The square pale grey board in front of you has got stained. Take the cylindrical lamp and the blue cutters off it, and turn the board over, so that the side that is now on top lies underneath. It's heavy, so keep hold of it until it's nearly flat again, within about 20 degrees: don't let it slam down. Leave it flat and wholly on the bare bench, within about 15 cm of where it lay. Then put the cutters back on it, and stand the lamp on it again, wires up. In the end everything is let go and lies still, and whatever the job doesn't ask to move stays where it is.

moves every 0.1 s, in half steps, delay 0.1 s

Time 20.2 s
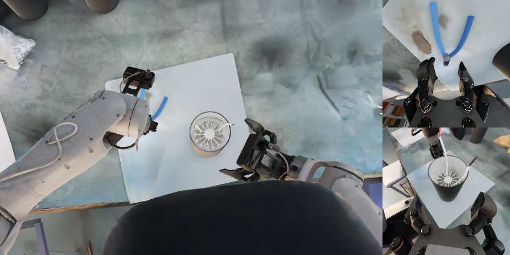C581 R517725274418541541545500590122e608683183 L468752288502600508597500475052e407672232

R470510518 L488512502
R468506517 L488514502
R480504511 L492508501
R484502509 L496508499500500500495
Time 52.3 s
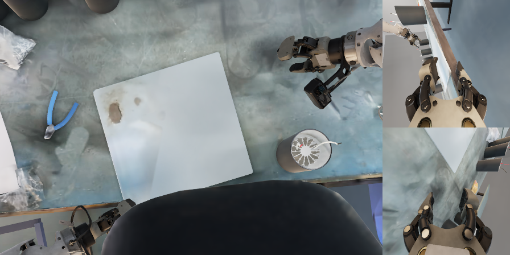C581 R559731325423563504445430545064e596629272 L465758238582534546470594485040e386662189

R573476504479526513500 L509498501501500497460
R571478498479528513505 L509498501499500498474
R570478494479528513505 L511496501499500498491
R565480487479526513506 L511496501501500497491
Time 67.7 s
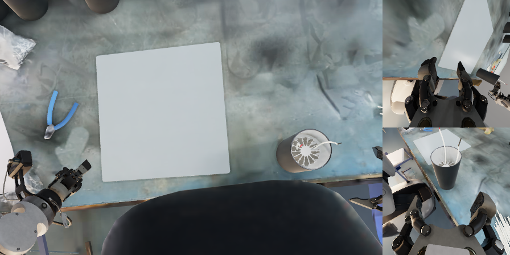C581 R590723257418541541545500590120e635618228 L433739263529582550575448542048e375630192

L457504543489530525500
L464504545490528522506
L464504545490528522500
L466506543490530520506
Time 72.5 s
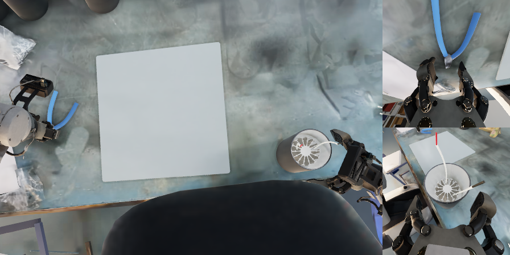C581 R568727268418541541545500589120e637626222 L407755284500600508596502473051e384656212

R485504507 L502508499
R485502507 L502508499
R487502506 L502508499
R487502506 L502508499
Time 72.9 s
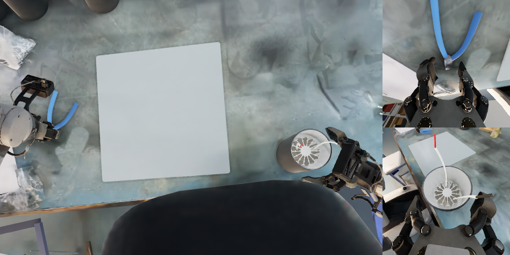C581 R565728269418541540545500590120e638629220 L407756284500600509596502473051e384657212

R487500506 L502508499
R487500506 L502506499
R489500506 L502504499
R493498504501500502460 L502504499500502500460
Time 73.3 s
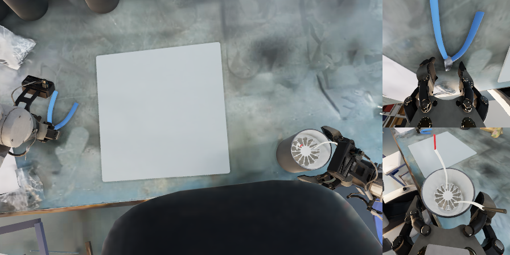C581 R563729270418541540545501589120e638631218 L407757284500600508596502473051e385657212

R497498503501500502460 L502502499500502500460
R501498502500500500460 L502502499499500498463
R500500500500500500460 L500500500499500498482
R500500500500500500460 L500500500500500500485
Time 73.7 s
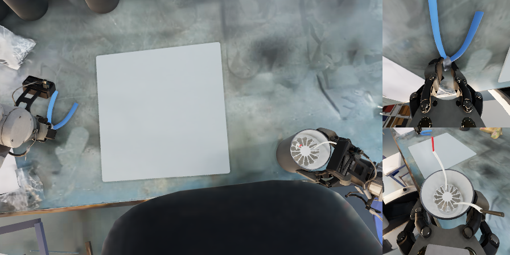C581 R563729270418541541545501589099e638631218 L407757284501600508596501472016e385657212

R500500500500500500460 L500500500500500500485
L500500500500500500485
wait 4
R496474501 L503482501
R490450503 L504462501
R459456505 L515458508
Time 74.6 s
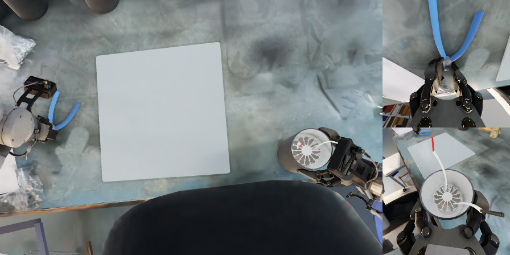C581 R563725270419541541546501589099e638629220 L409754284502600507596500472016e385657213

R436476510 L525468511
R425478516 L540476508
R422478519504500505490 L554486512
R420482520 L561492512
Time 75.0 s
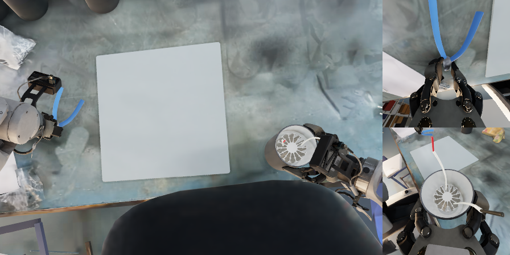C581 R548723272419544539544501590099e638634216 L417750286500600508596502473016e385657214

R421482522504502505490 L563496511
R444480520504502507490 L543496509
R442478521504502507490 L545496509
R433486520 L549496509
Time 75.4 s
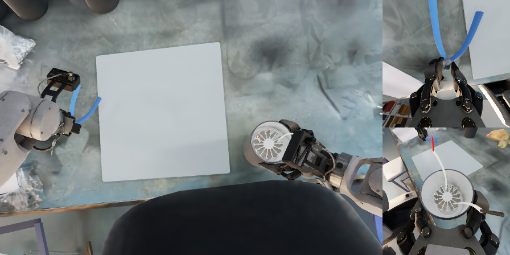C581 R539723274420544539544501590099e636648208 L425749287500600508596502473016e388660217

R418478520504502507490 L564496511
R440478517504500507490 L542496507
R442480517504500507490 L542496507
R432486518 L549496509
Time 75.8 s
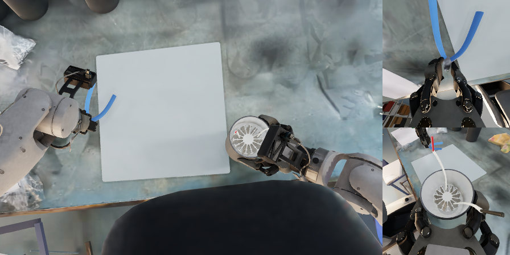C581 R527722276419543540544500590099e631662204 L434749288500600508596502473016e392663221

R420482520502500506490e448584494 L564496511
R442480517502500506490e461558496 L545496509
R442480517502502508490 L540498508
R434488517 L545500510e520502529
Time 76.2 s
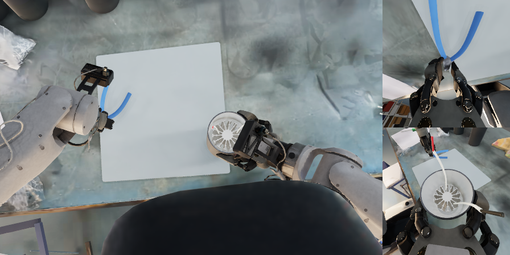C581 R513722279419543540544501590099e622676204 L446749290501600508596501473016e396666226

R425484516 L554500510e521500533
R442482515 L539498509
R458494512 L521510506
R468506511 L510518505
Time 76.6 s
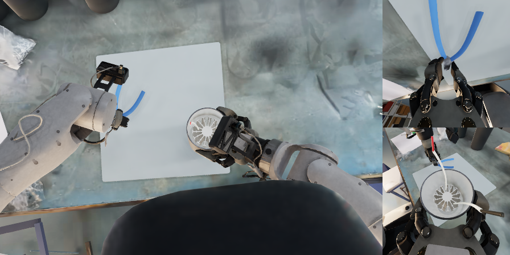C581 R504721281418542540544501590099e615682205 L452750291501600508596501472016e399667229

R471510509 L507520502
R475504508 L508516499
R479500507 L506512500e503494510
R485496505 L504508501e499490511
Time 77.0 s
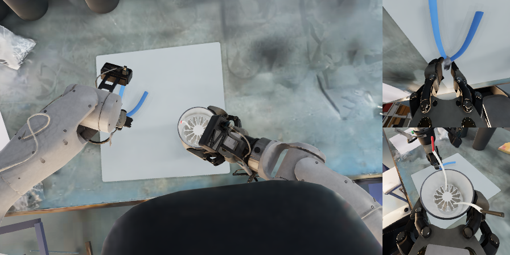C581 R500725281418542540544501590099e611686207 L454753291501600508596501472016e401667230

R491498505 L499504504
R495502504 L497506503
R495504504 L499508503
R495502504 L501508502
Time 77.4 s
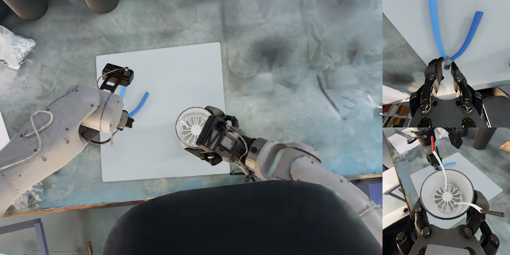C581 R500727282419542540545501589099e610687207 L454755291501600508596502473016e401667231

R495502504 L502508499
R495498504 L502504499
R497498503
hold
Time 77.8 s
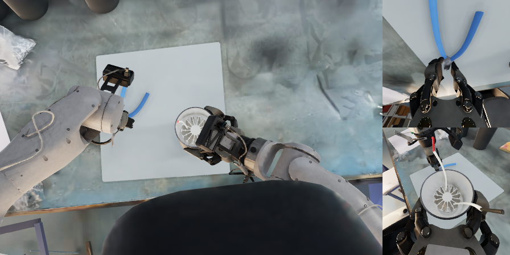C581 R499727282418541540545501590099e610687207 L454756291501600508596501473016e401667231

hold
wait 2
R500498500500500500523 L501500502500500500533
R500498500500500500523 L501500502500500500533
R500498500500500500520 L500500500500500500527
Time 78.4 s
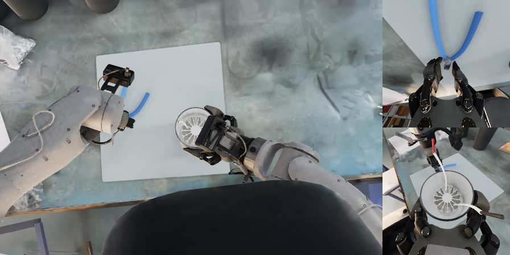C581 R499727282418541540544501590116e609687207 L454756291501600508596501472040e401667231

R500500500500500500505 L498500501500500500508
hold
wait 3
R527492487 L498478501
R552484473 L498456501
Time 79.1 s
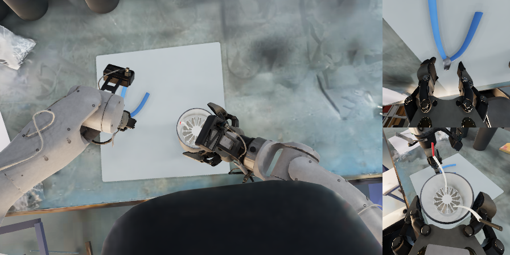C581 R500726282418540540544501590120e612685206 L455755291501600508596501472048e401667231

R552490473 L493456504
R553492470 L481458506501498502511
R553488470 L474456504501498502511
R552492473 L473458509503498501507
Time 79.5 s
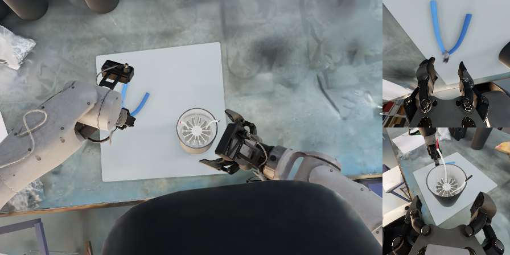C581 R512722276418540541545501589120e621676202 L453745292501600508596501472058e398663232

R530498482 L482476504e483472506
R525498486 L484480503501498502512e486470509
R525494486 L478480505499500503512
R527496485 L478480505501498502507
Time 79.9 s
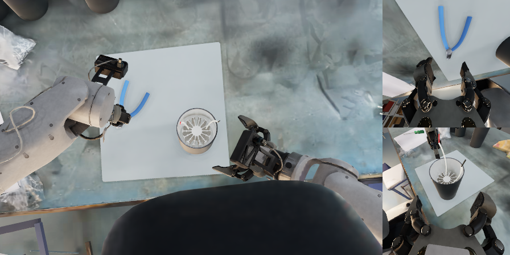C581 R517721273418540541545501590120e626670201 L452740293502600508596501472069e396659233

R521498487 L482484502
R517498488 L485486501
R513498489 L486488502e490476508
R512498492e508488491 L486490502e490474508
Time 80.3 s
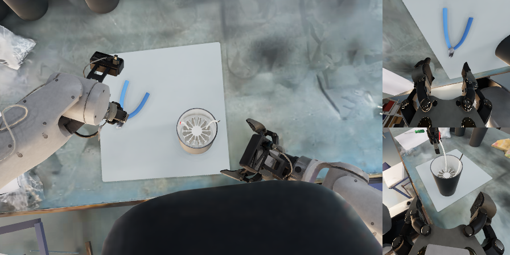C581 R520721271418540541545501590120e629665200 L451738293502600509596501472070e394657233

R512498492 L484490503
R510498492 L485490501
R510498491 L487490498
R506498494 L487494500
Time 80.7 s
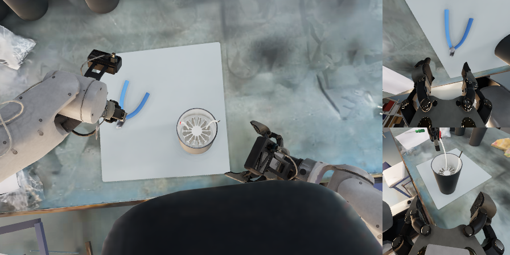C581 R522720270418540540545501590120e630663200 L449736293501600509596501472070e394654234

R503500497 L491498499e495488504
L491498499e497488503
L487498500
L489500499
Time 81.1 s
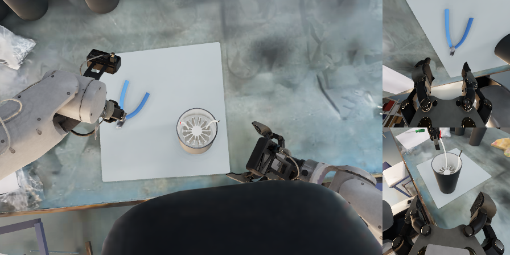C581 R523720270418541540545501590120e631662200 L450736293501600509596501472070e393653234

L491500499
L491500499
L491500499
L491500499
L491500499
L493500498
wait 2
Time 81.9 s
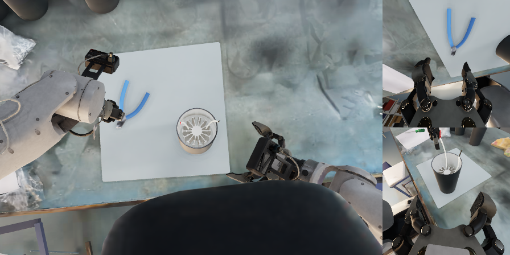C581 R523720270418541540545501590120e631662200 L449736293501600509596502473070e393653234

hold
hold
hold
hold
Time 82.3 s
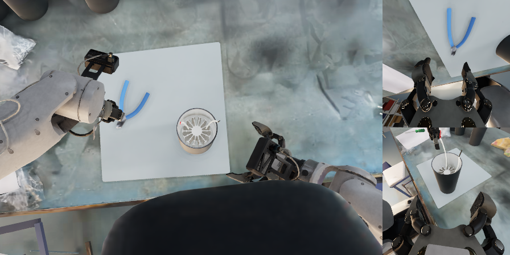C581 R523720270418541540545501590120e631662200 L448736293501600509596502473070e393653234

hold
hold
hold
hold
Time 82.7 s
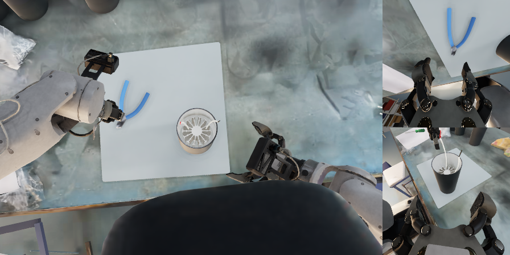C581 R523720270418541540545501590120e631662200 L448736293501600509596502473070e393653234

hold
hold
hold
hold
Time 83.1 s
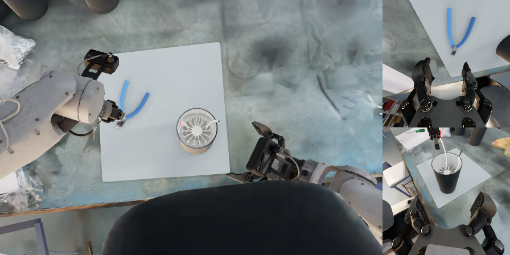C581 R523720270418541540544501590120e631662200 L448736293501600509596502473070e393653234

done
